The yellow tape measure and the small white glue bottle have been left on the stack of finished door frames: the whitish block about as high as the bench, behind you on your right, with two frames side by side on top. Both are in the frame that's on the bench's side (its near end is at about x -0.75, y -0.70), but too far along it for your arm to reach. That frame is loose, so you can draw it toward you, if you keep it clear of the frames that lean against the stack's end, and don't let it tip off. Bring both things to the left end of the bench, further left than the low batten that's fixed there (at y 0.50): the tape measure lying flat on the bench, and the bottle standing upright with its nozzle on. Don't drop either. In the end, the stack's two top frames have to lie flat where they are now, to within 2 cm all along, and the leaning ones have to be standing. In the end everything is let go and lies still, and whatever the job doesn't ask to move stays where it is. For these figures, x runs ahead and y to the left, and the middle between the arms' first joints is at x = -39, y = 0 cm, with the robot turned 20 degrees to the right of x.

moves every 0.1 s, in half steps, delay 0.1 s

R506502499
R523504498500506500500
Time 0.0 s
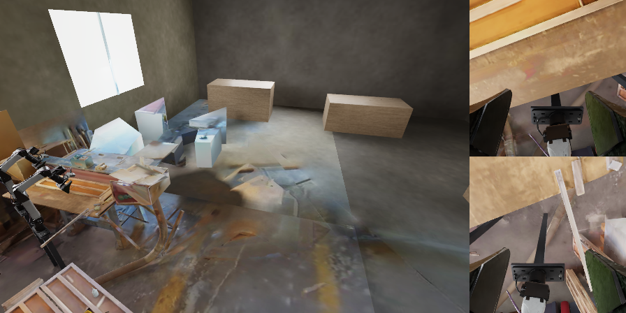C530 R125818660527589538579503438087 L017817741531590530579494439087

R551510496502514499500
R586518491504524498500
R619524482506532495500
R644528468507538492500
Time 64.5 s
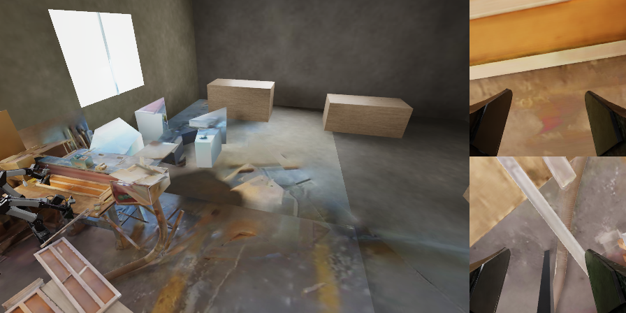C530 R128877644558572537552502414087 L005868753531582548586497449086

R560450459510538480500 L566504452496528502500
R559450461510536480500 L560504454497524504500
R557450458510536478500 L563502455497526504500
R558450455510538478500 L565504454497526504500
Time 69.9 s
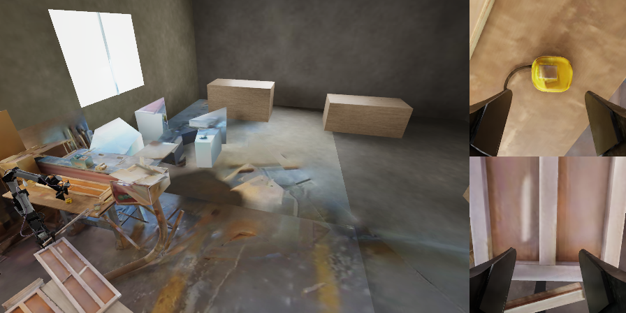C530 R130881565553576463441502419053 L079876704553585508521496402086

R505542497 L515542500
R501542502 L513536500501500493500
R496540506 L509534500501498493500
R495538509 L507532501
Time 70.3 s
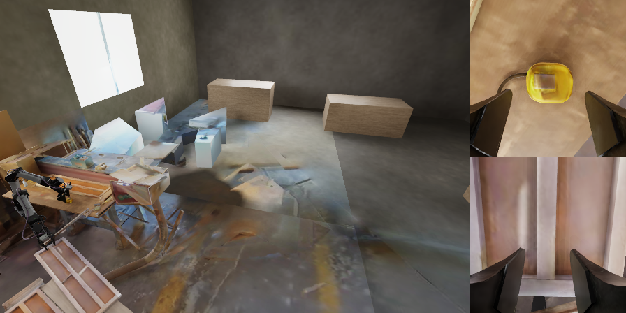C530 R132886564554576463441502419052 L081881704553585508521496402086

R492538511 L507530501
R493532512 L504524500
R489532514 L501524502
R489534514 L501524502
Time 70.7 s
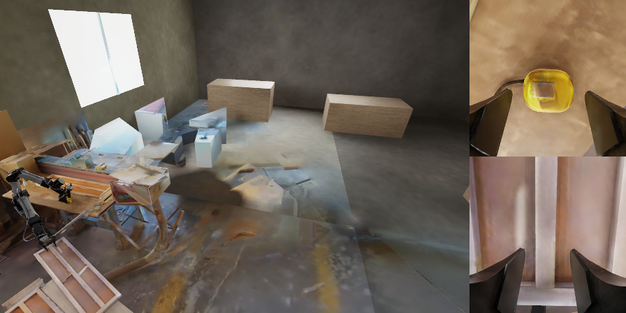C530 R133888563554575462441502419052 L082883704554584508521496402086

R488538517504500505500 L500528500
R486534518504500505500 L498524501
R488526517504500505500 L496520500
R488522517 L496514500
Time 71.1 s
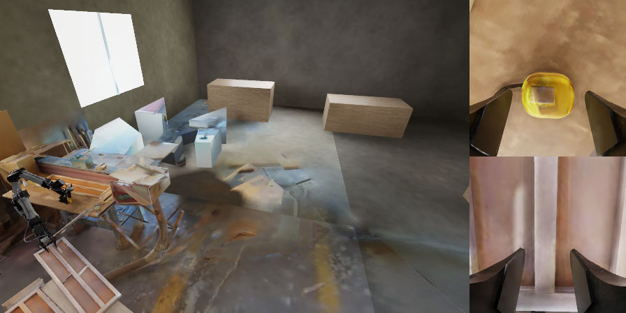C530 R133890563554575462441502419052 L083885704554584508521496402086

R488522517504500505500 L496514500
R486522518504500505500 L496514500
R484522518504500505500 L494514501
R487520515504500505500 L496512500
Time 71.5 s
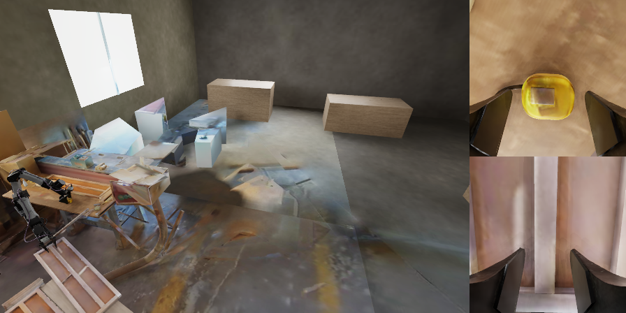C530 R132891564554575462441502419052 L083886704554584508521496402086

R491512509 L498506501
R497504504
hold
hold
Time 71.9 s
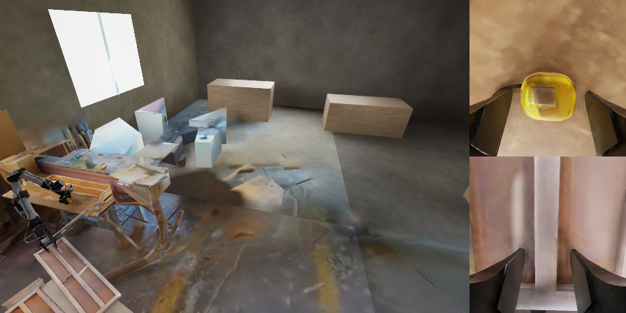C530 R131892565553577463441502419052 L083887704555583509522496402086

hold
hold
hold
R500498500500500500460 L498500501501500502460
R500498500500500500460 L500500500501500502460
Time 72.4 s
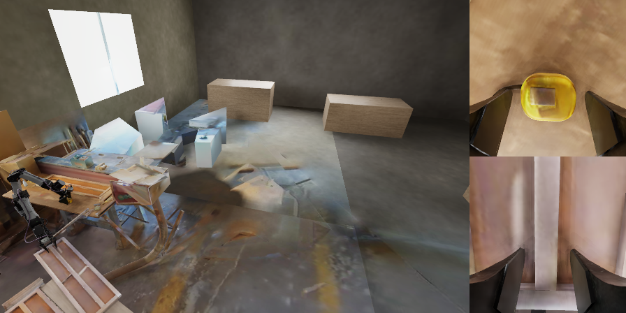C530 R131893565553577463441502419035 L083887704555583509522496402070

R500500500500500500474 L499500498501500502466
R500498500500500500486 L499500498501502502479
R500498500500500500486 L500500500501502502479
R500498500500500500486 L499500498501502502479
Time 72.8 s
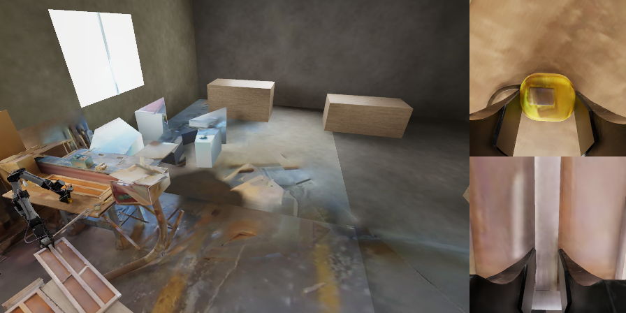C530 R131893565553577463441502419024 L083887704555583509522496402058

R526468481 L495462498
R554438459 L488424497
R575428443 L485402496
R591426431497502495490 L490380498
R595434429496502491490 L498372501502500490490
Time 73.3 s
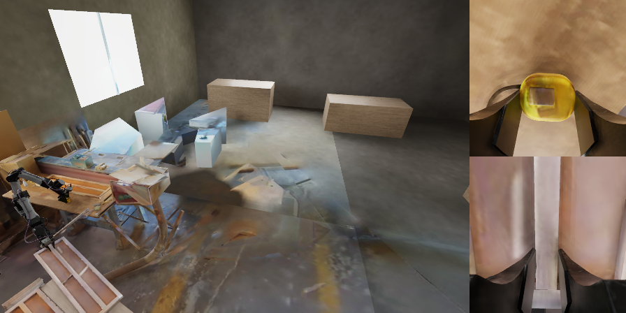C530 R137888560549580466441502419024 L080881703551586508522496402058

R572446446493502490490 L500400500502500490490
R575454443492502488490 L497434499501500493490
R583460437491504486490 L497456499
R598460426491504486490 L500460500502500495490
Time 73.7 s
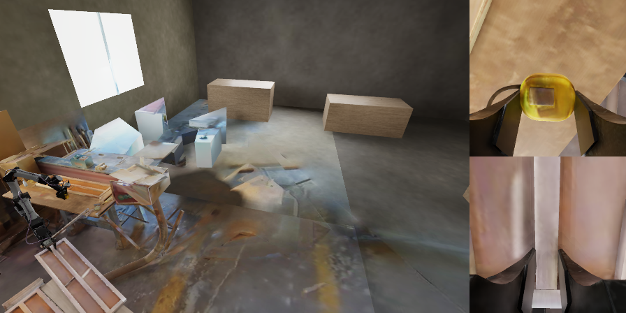C530 R144886555548582467441502419024 L079874703551586508522496402058

R604460420491504485490 L507458501502502490490
R604456420491504485490 L511456504502502490490
R602456421491504485490 L512456503503500488490
R606454420491504485490 L512464503502500490490
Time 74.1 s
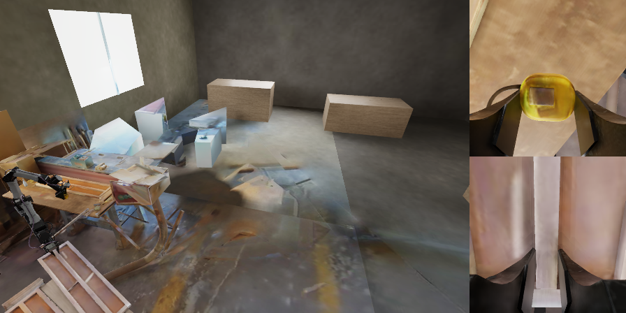C530 R155886546547582467441501419024 L079871703552585509522497402058

R606454420491502485490 L507482501501500493490
R604454420490502483490 L503498501
R602456421488502484490 L500506500
R602456421489502485490 L500506500
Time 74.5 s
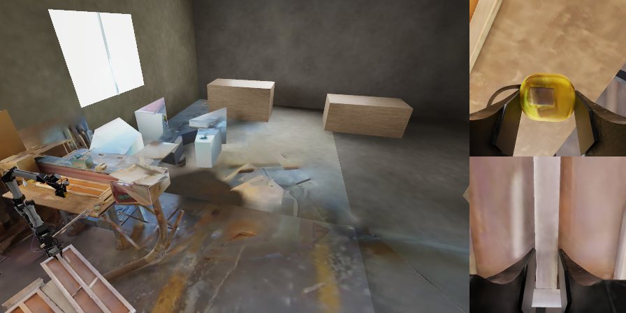C530 R167887537547582467441502419024 L080868703554583509522497402058

R603454423491500485490 L500506500
R604454420491500485490 L500506500
R601456424491500485490 L500506500
R597458428491500485490 L500506500
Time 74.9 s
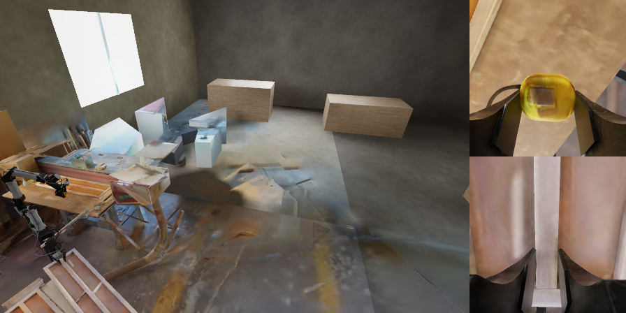C530 R179887528547582467441502419024 L080868703554583509522497402058

R575458447491500485490 L500506500
R565462454491500485490 L500506500
R560464459491500486490 L500506500
R563466455491498486490 L500504500
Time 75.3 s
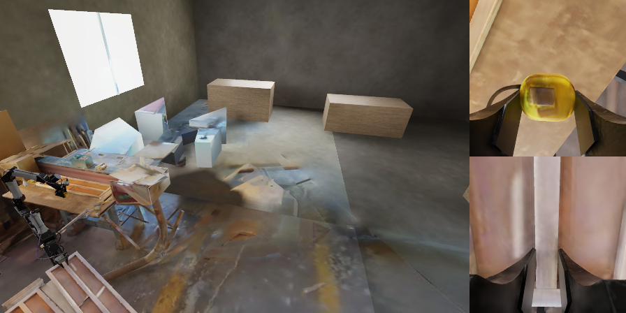C530 R186887522547582467441502419024 L080868703554583509522497402058

R560470459491498486490 L500506500
R552468465491498486490 L500504500
R547466469491498486490 L498504501
R544464471491498486490
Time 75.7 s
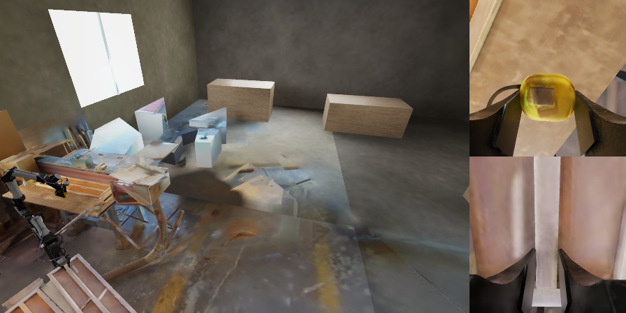C530 R190889519547581467441501419024 L080868703555583509522497402058

R544464471491498486490
R544466471491498486490
R544466471491498486490
R539464475491498486490
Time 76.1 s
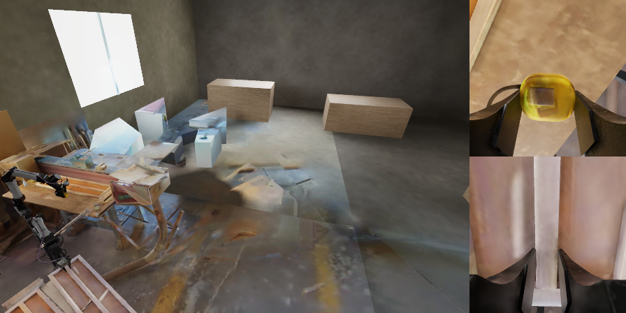C530 R193890517547582467441502419024 L080868703555583509522497402058

R535462479491498486490
R531462481491498486490
R531462481491498486490
R531462481491498486490
R531462481491498486490
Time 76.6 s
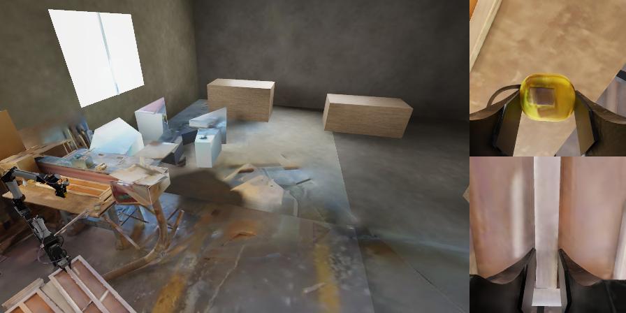C530 R193890517547582467441502419024 L080868703555583509522497402058

R529464482491498486490
R527466483491500486490
R525468484491500486490
R523472487492500488490
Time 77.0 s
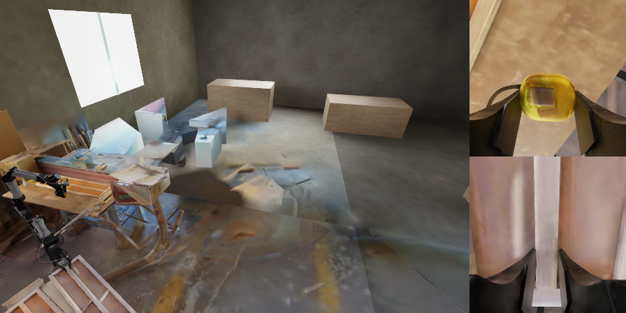C530 R194888516548581466441501419024 L080868703555583509522497402058

R521476488493500490490
R519478489493500490490
R517480490494500492490
R512488492495500494490
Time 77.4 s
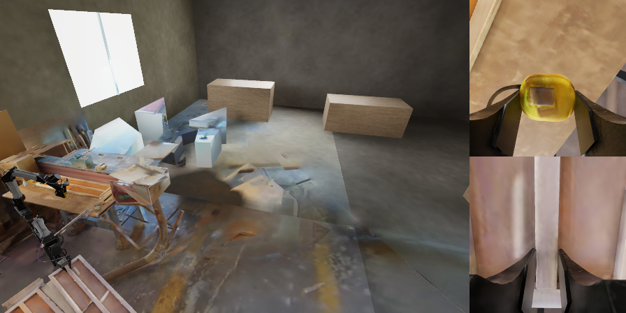C530 R196887515550579465441502419024 L080868703555583509522497402058

R505492497
R502494499
hold
R495500503
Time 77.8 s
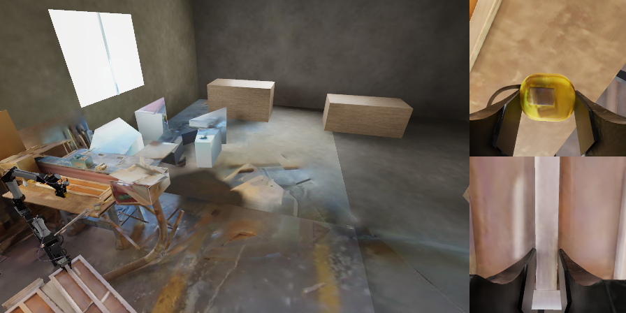C530 R198886514552577463441501419024 L080868703555583509522497402058

R495500503
R493502503
R494502505
R494502505
R494498505
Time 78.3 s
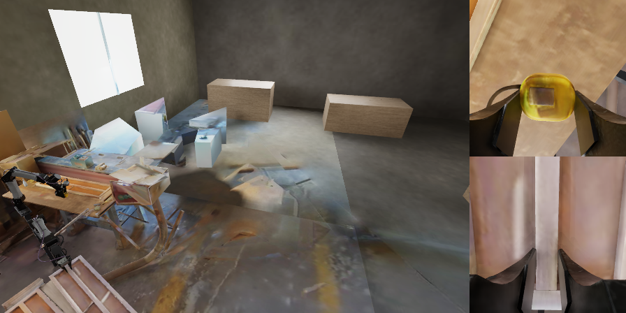C530 R198886514553576463441501419024 L080868703555583509522497402058

R493496503
R492496506
R488496499 L477502517500496500490
R485496492502498504490 L452502534500490500490
R482496486 L430498548500486500490
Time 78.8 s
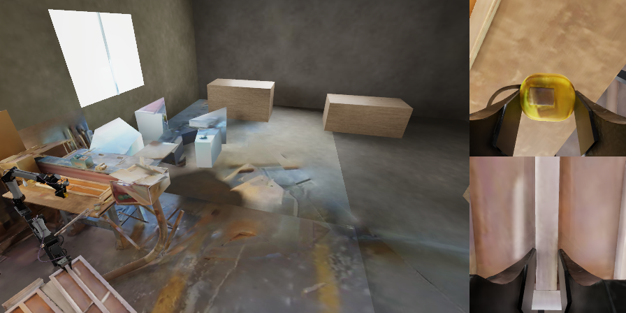C530 R198886514553576463441502419024 L077871705552585510524497403058

R483498488 L452480538503490496490
R482496486504494503490 L457472536503492492490
R480496481504494503490 L449480537502490495490
R477498475504492503490 L428488545499486498490
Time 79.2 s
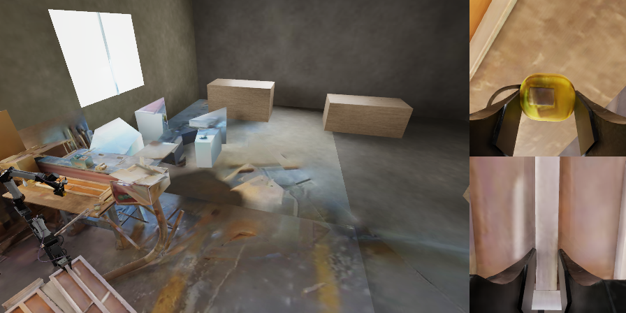C530 R197886513553576463441502419024 L068870712552584515532497405058

R480500481504494503490 L450486534499490498490
R482506480504494503490 L451486527498490496490
R482510480504494503490 L442490527497490499490
R480510476504492503490 L424494536497484499490
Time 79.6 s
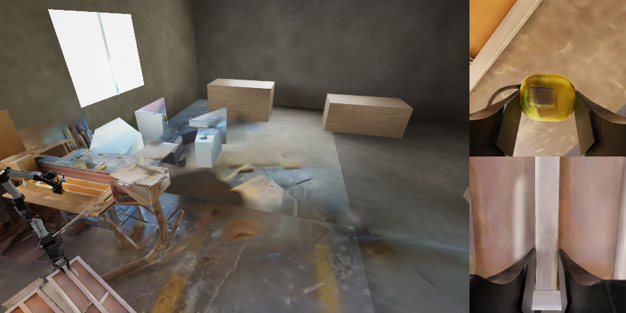C530 R196884511554576464443502418024 L059870719551584521542498409058

R484514479504494503490 L444490526497488499490
R483520477504494503490 L446492521497490499490
R483526477504494505490 L439494522496488500490
R480530476504492505490 L423498529496482502490
